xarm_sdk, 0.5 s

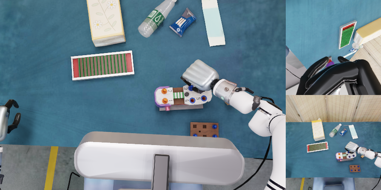R 434 -168 122, -37 23 -90, 67 74 -8, 12, tips -20 105 106, -41 117 136, -43 79 92, -54 79 74, -68 84 61. L 320 420 187, 42 -61 -67, 88 9 47, 17, tips 28 98 114, 53 115 133, 49 78 87, 63 78 74, 72 83 55. Camera 209 1 1117, 19 1 -98, 3 -100 0
right.set_servo_cartesian([434.2, -167.7, 122.4, -174.7, -25.4, 135.4])
right.set_gripper_position(100)
right.move_thumb(-19.6, 104.9, 106.5)
right.move_index(-41.3, 117.2, 135.7)
right.move_middle(-42.7, 79.3, 92.4)
right.move_ring(-54.3, 78.9, 74.2)
right.move_little(-68.4, 84.2, 61.4)
left.set_servo_cartesian([320.2, 419.6, 186.6, 145.1, 35.0, 74.2])
left.set_gripper_position(144)
left.move_thumb(28.4, 97.6, 114.1)
left.move_index(52.9, 114.8, 133.1)
left.move_middle(49.4, 78.0, 86.6)
left.move_ring(63.3, 78.2, 73.9)
left.move_little(72.2, 83.5, 54.6)

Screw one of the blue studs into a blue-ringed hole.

right.set_servo_cartesian([431.7, -169.9, 120.2, -179.6, -26.0, 137.0])
right.set_gripper_position(0)
right.move_thumb(-19.8, 104.7, 107.0)
right.move_ring(-54.2, 78.9, 74.1)
left.set_servo_cartesian([320.3, 419.4, 186.7, 145.0, 35.0, 74.2])
left.set_gripper_position(155)
left.move_thumb(28.1, 98.0, 113.5)
left.move_index(52.8, 114.4, 133.0)
left.move_ring(63.2, 78.2, 73.8)
